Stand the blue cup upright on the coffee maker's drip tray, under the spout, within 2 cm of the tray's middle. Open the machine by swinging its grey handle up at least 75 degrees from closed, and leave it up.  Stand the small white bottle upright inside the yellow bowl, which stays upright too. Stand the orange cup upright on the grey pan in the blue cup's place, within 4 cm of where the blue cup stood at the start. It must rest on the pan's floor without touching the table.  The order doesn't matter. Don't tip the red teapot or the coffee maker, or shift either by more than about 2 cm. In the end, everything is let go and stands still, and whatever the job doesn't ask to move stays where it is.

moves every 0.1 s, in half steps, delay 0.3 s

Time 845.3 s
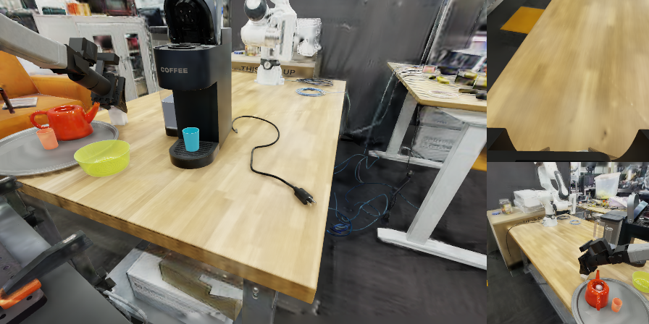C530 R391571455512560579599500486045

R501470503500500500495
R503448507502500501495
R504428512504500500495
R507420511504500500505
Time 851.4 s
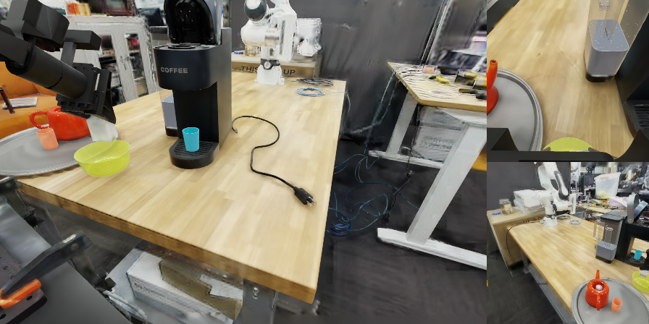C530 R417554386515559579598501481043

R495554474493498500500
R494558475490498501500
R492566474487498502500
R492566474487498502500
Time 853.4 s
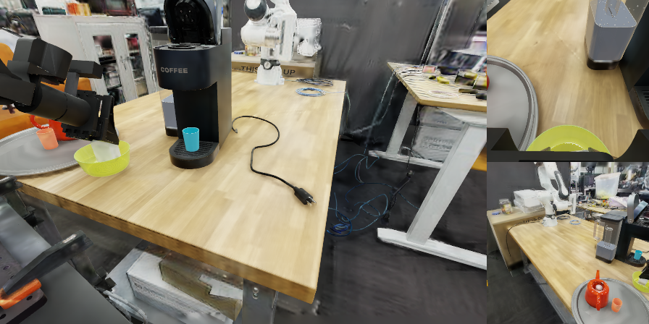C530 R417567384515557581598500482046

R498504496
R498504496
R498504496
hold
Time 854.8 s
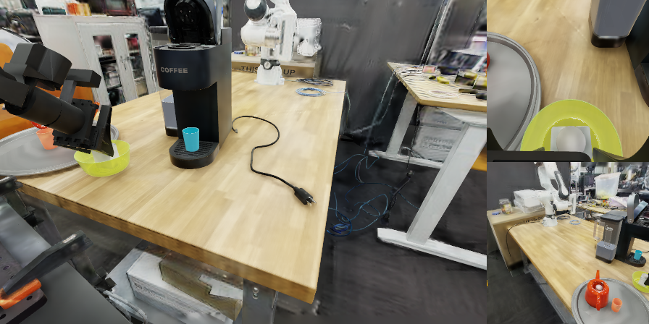C530 R415568376512565575598501483058

R507402500515500495500
R511416516519500493500
R513432522519500493500
R512448523515500495500
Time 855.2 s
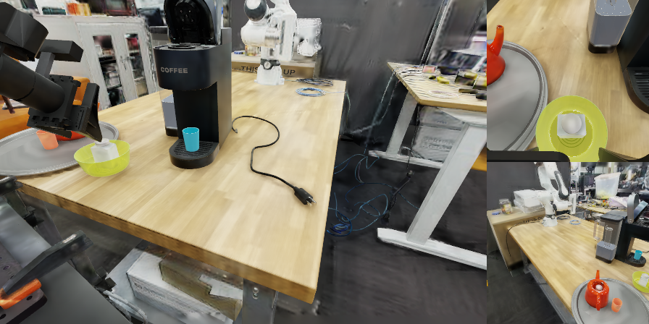C530 R413556370512566574599501483073

R511454521512502496500
R511454521512502496500
R511454521513502494500
R510460518512502496500
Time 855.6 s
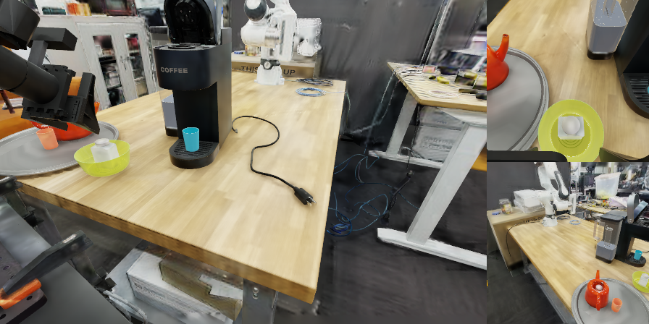C530 R414552370512564576599501483073

R507474511508502498500
R506488506
R502496501
hold
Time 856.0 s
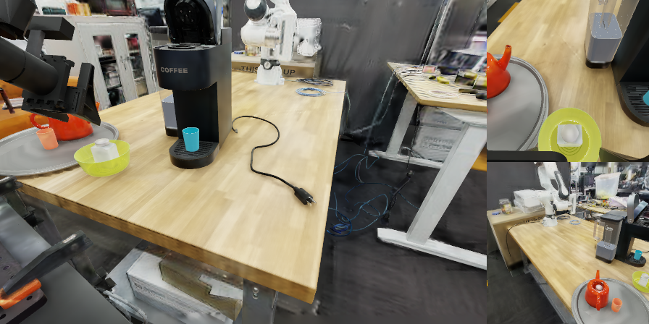C530 R415547372513560579599500483073

hold
hold
hold
hold
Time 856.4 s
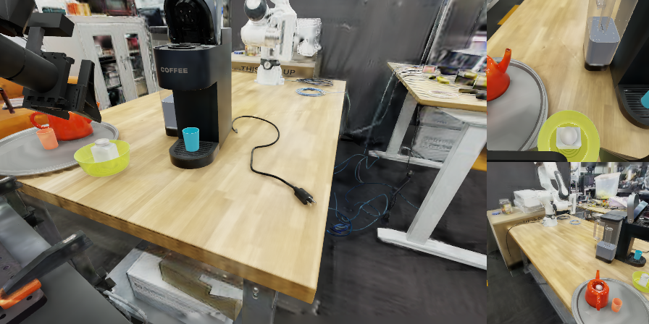C530 R415547372514560579599500483073

hold
hold
hold
hold
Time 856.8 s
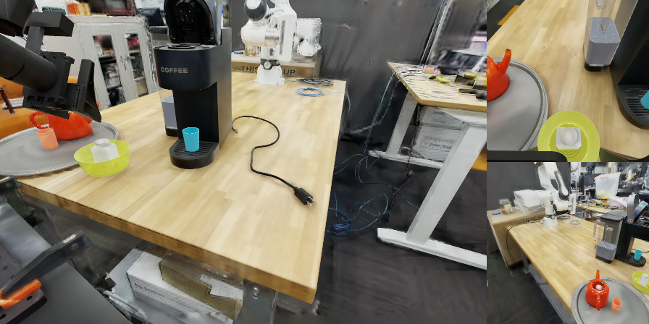C530 R415547372514560579599500483073

hold
hold
hold
hold
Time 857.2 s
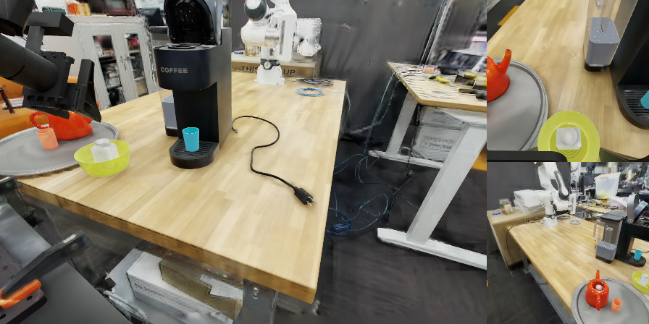C530 R415546372514560579599500483073

done
